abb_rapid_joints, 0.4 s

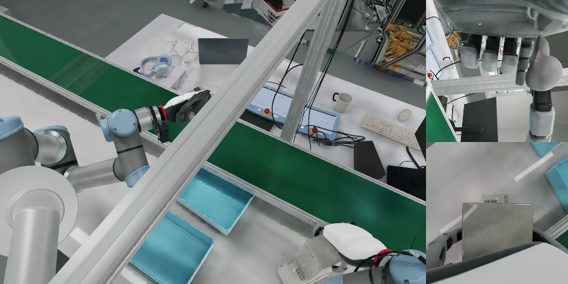R joints 65 -58 136 -252 -123 -106, 427 -244 341, -24 20 -95, 55 83 4, 90, tips -28 64 215, -29 176 215, -33 93 138, -54 91 136, -77 93 132. L joints -56 -118 -138 55 87 12, 568 228 507, 4 -100 0, 100 4 0, 99, tips 5 69 206, 4 189 204, 21 107 131, 41 110 127, 63 116 119. Camera 19 -113 1278, 48 33 -82, 56 -83 0
T_ROB_R: MoveAbsJ [64.9,-58.2,135.6,-251.9,-122.7,-106.2], vmax, fine, tool0;
T_ROB_R: g_MoveTo 90.1;
T_ROB_R: Set_thumb [-28.2,64.3,215.1];
T_ROB_R: Set_index [-28.9,175.8,214.8];
T_ROB_R: Set_middle [-33.3,93.0,138.1];
T_ROB_R: Set_ring [-54.1,90.7,136.4];
T_ROB_R: Set_little [-77.0,93.2,132.0];
T_ROB_L: MoveAbsJ [-56.3,-117.6,-137.7,54.5,87.3,12.5], vmax, fine, tool0;
T_ROB_L: g_MoveTo 99.1;
T_ROB_L: Set_thumb [5.4,68.6,206.2];
T_ROB_L: Set_index [3.9,189.0,204.1];
T_ROB_L: Set_middle [20.8,106.8,130.6];
T_ROB_L: Set_ring [41.2,109.7,126.6];
T_ROB_L: Set_little [62.8,115.9,119.0];

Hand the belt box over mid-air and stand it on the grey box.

T_ROB_R: MoveAbsJ [64.0,-59.2,135.6,-251.0,-121.9,-106.3], vmax, fine, tool0;
T_ROB_R: g_MoveTo 43.1;
T_ROB_R: Set_thumb [-28.2,64.1,215.1];
T_ROB_R: Set_index [-28.9,175.1,214.8];
T_ROB_R: Set_middle [-33.3,93.0,138.0];
T_ROB_R: Set_ring [-54.1,90.7,136.2];
T_ROB_R: Set_little [-77.0,93.2,131.8];
T_ROB_L: g_MoveTo 106.0;
T_ROB_L: Set_thumb [5.4,69.3,206.2];
T_ROB_L: Set_index [3.9,188.5,204.2];
T_ROB_L: Set_middle [20.7,106.8,130.4];
T_ROB_L: Set_ring [41.3,109.7,126.7];
